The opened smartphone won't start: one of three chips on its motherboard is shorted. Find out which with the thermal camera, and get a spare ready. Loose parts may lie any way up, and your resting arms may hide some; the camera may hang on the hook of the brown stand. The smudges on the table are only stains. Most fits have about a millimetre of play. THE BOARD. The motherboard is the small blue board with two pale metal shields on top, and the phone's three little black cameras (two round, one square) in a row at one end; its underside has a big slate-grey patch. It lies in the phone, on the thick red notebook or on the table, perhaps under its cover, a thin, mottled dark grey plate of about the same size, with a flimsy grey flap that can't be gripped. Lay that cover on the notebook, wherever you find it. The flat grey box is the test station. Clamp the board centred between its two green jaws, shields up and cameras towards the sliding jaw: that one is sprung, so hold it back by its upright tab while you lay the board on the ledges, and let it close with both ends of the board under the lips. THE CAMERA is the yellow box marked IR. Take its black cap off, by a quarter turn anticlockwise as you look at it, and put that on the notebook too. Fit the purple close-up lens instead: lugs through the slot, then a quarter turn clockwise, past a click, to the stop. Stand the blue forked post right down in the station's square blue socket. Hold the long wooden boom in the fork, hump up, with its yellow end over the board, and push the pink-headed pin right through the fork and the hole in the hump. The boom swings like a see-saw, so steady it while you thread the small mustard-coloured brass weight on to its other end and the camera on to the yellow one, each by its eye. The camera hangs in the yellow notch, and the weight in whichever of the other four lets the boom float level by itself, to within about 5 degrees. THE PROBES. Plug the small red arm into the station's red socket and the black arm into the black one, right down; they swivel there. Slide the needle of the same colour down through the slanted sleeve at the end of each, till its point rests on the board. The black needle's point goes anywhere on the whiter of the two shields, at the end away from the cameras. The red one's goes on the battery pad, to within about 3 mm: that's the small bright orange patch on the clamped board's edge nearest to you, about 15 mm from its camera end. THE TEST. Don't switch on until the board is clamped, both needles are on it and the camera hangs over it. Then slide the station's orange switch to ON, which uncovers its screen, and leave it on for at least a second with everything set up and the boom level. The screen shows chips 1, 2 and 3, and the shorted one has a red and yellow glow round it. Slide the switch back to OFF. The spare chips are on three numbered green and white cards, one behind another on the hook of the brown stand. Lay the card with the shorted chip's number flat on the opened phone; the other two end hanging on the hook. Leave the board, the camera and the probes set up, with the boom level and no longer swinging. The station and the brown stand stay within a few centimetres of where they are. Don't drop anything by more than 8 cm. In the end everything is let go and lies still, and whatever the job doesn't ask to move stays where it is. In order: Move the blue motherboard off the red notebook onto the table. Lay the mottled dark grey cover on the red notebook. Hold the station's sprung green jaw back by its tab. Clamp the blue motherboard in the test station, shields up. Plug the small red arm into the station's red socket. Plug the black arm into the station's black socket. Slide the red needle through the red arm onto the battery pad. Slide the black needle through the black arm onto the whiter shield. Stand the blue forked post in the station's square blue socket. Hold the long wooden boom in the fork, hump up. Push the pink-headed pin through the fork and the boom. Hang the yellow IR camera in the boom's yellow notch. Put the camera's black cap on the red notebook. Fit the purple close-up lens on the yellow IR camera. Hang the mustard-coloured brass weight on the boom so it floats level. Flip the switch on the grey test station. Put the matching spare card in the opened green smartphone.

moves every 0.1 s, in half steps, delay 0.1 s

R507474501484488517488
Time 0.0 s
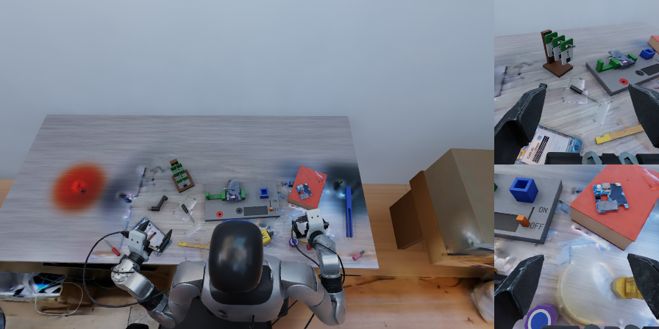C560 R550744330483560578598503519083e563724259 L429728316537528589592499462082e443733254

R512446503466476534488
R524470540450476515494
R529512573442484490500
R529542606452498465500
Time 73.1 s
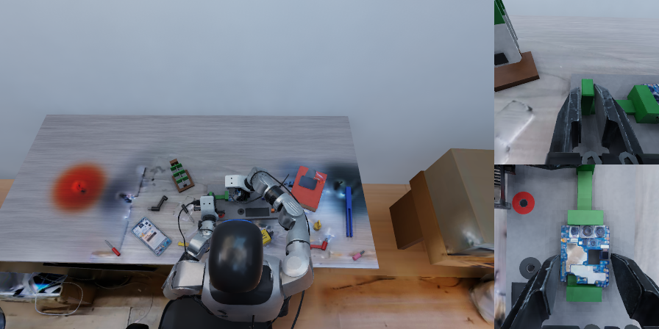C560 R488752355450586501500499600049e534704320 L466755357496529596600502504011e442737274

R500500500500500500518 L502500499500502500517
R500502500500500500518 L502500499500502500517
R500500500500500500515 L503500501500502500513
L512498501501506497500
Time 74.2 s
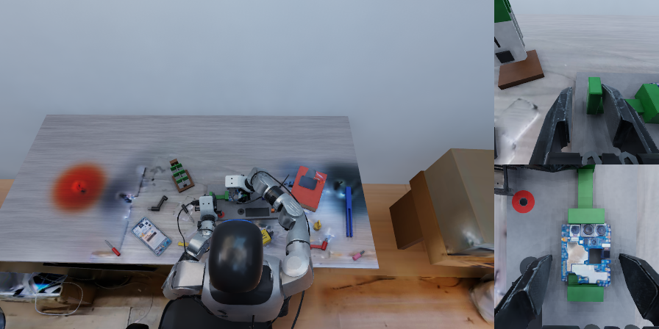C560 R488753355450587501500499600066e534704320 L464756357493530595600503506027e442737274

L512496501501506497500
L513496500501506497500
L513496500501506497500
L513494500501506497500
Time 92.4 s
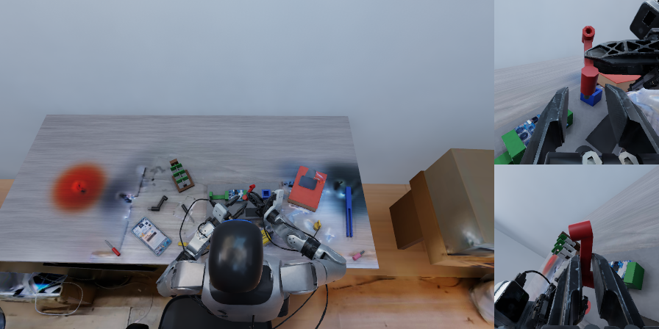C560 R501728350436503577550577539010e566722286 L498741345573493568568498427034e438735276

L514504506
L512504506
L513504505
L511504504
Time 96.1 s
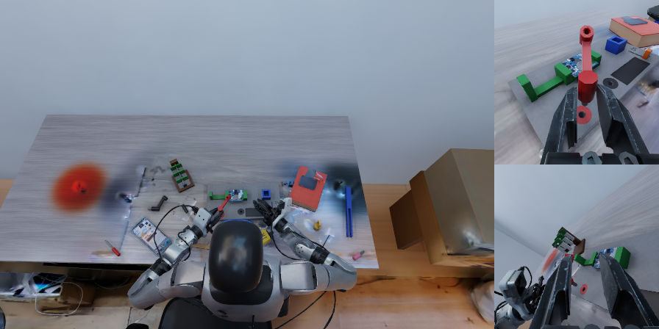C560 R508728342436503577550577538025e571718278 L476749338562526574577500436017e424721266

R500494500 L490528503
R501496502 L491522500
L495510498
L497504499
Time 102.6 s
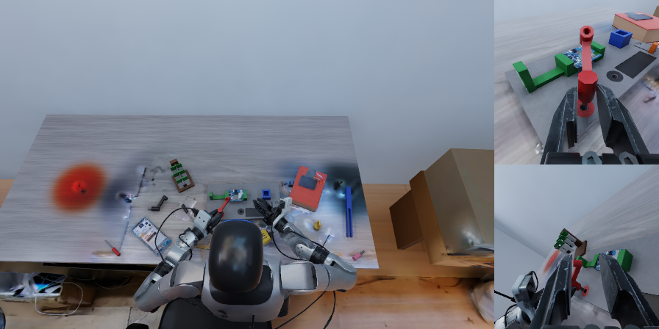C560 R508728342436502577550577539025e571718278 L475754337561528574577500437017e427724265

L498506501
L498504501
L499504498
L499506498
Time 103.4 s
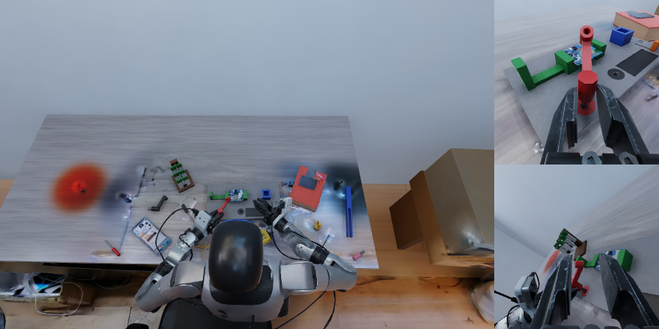C560 R508728342436502577550577539025e571718278 L475755338561528575578501437017e427725265

L500506500
L499508498
L499510498
L500500500
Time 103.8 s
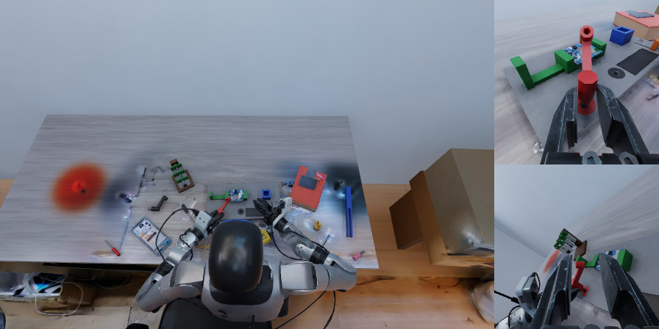C560 R508728342436502577550577539025e571718278 L475756338561527575577501437017e428725265

L500500500500500500490
hold
hold
hold
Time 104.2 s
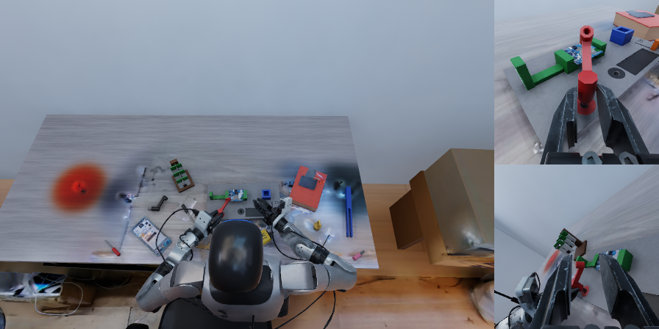C560 R508728342436502577550577539025e571718278 L475756338561527575578501437017e428725265

L499494498
L499486498
L499486498
L496492502
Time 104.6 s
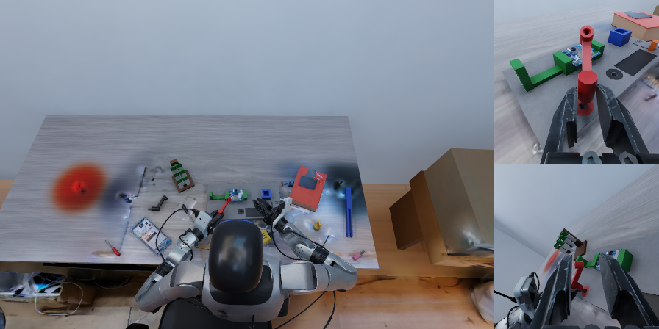C560 R508728342436502577550577539025e571718278 L476755337561527574577502436017e427725265

L496498502
L496500500
L496498502
L496498502
L496498502
L496498502
L496498502
L496498502
L496498502
L496498502
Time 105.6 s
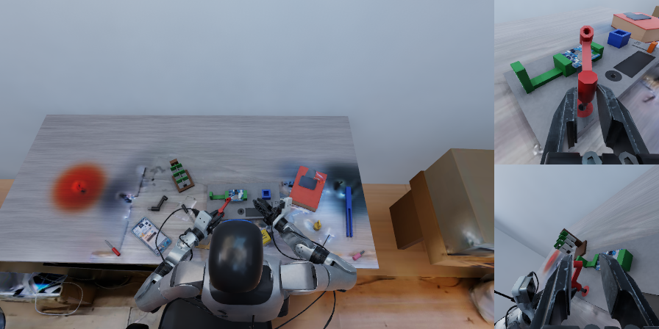C560 R508728342436502577550577539025e571718278 L476754337561527574577501436017e427724265

hold
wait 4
L500502500499498498490
L500504500
L500504500
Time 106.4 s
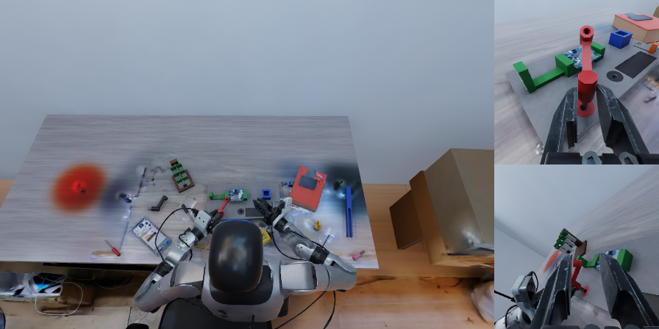C560 R508728342436502577550577539025e571718278 L475754338561527575577501437017e427724265

L500506500
L502506499
L502506499
L504506498
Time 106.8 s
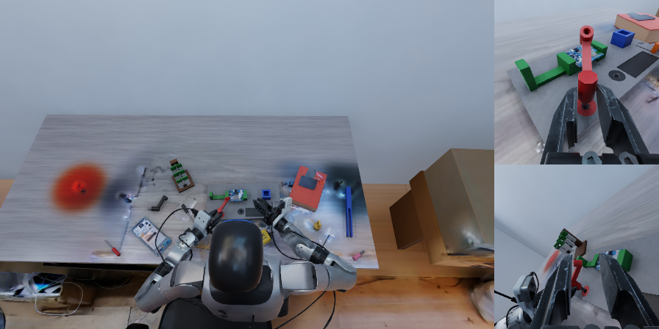C560 R508728342436502577550577539025e571718278 L475755338560527576578501438017e427725265

L504506498
L505506497
L505506497
L505506497
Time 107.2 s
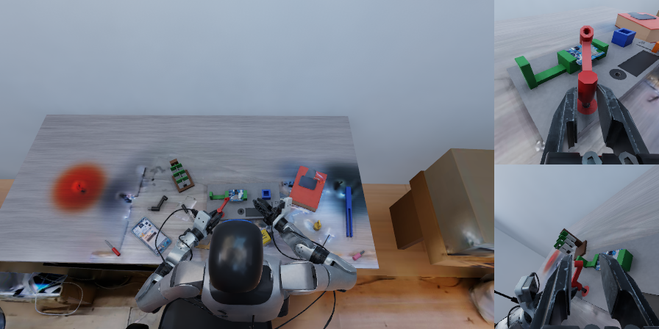C560 R508728342436502577550577539025e571718278 L475755338560527576579500438017e428725265

L504506498
L504506498
L504508500
L504512500
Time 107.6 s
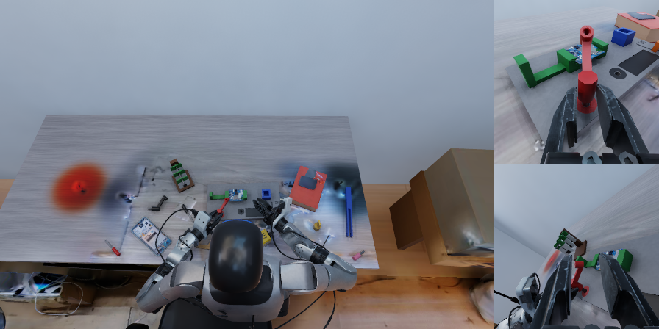C560 R508728342436502577550577539025e571718278 L475756338560526576578500438017e428725264

L504514498
L504516498
L500500500500500500490
hold
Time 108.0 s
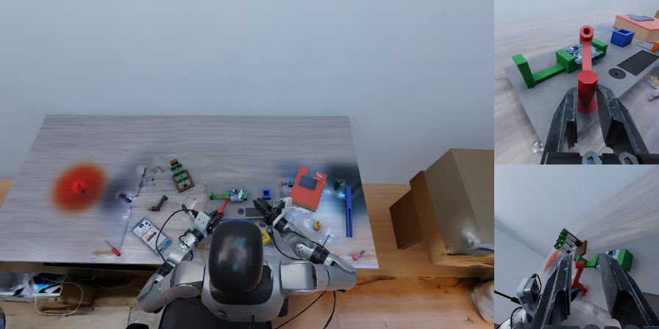C560 R508728342436502577550577539025e571718278 L475756338561525576578500437017e428726264

hold
hold
L502494499
L504490498
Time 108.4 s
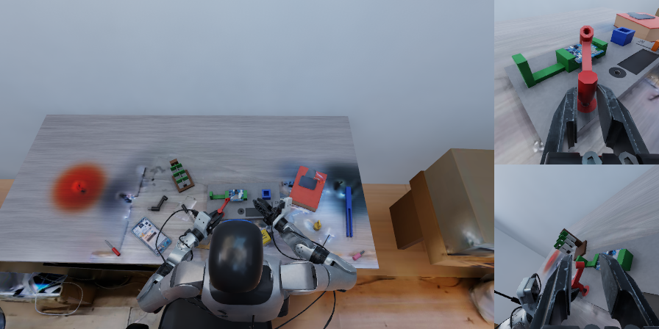C560 R508728342436502577550577539025e571718278 L475756338561525575578500437017e428726265

L504488498
L504486498501502502490
L502490499
L502496499
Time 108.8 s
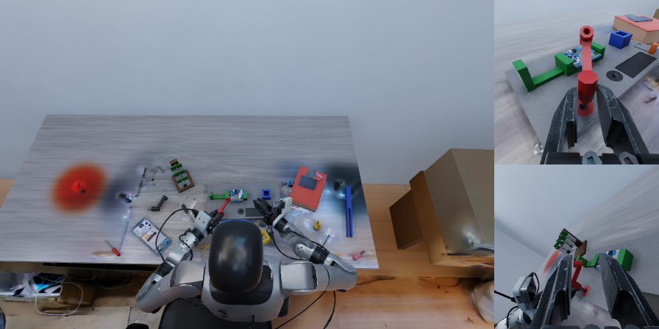C560 R508728342436502577550577539025e571718278 L475754337561526575577501437017e427725265

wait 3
L501502502
L502502504
L502502504
hold
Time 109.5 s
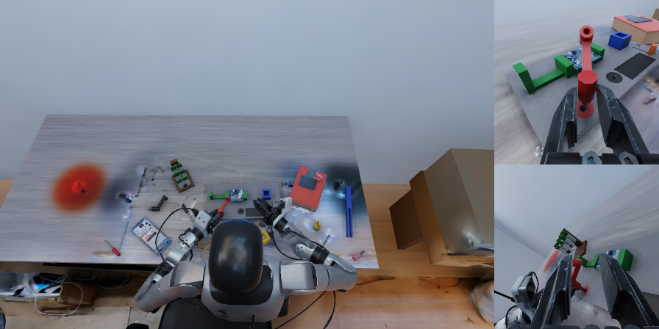C560 R508728342436502577550577539025e571718278 L476754338561526575577501437017e427725265

hold
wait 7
L497502499
hold
hold
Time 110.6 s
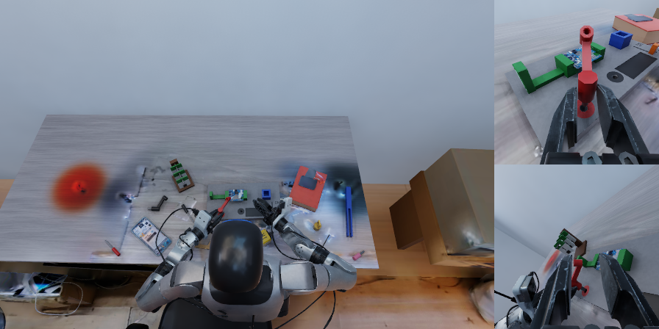C560 R508728342436502577550577539025e571718278 L475754338561526575578501437017e427725265

hold
hold
hold
hold
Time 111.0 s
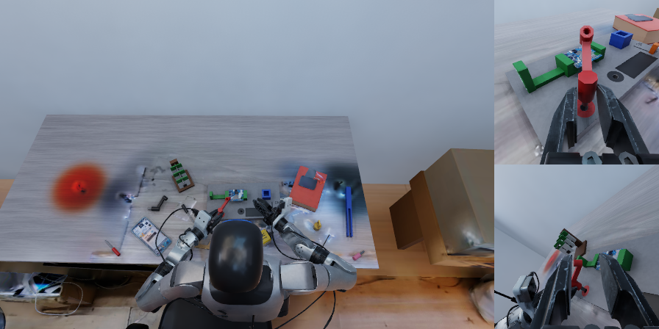C560 R508728342436502577550577539025e571718278 L475754338561526575578501437017e427725265

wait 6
L500500500
L500502500
L500504500
L500504500
L502504499
L502506499
L502506499
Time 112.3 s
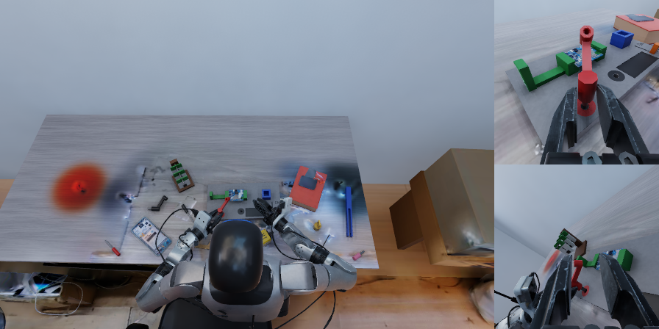C560 R508728342436502577550577539025e571718278 L475755338560525576578501437017e428725265

L504506498
L504504498
L504504498
L504504498
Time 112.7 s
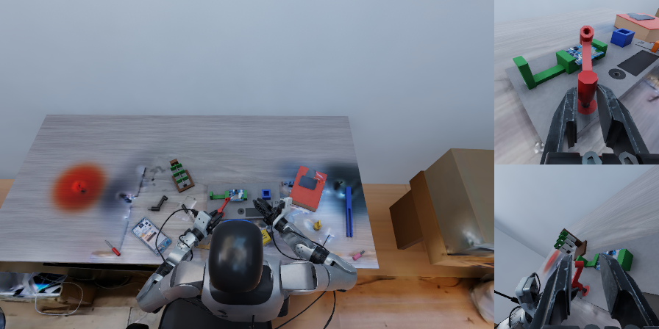C560 R508728342436502577550577539025e571718278 L475756338560526576578501437017e428726265

L504508498
L504510500
L504512500
L504512498
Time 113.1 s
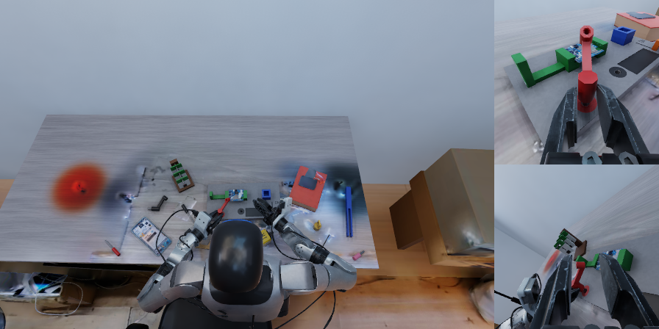C560 R508728342436502577550577539025e571718278 L475757338560526575578500437017e429726265

L504510498
L504512498
L504512500
L504512500
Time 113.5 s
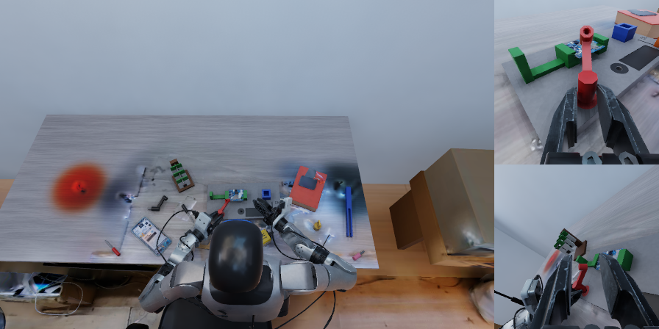C560 R508728342436502577550577539025e571718278 L475759338560525576578500437017e429727265

L504508498
L504504498
L504504498
L504504498
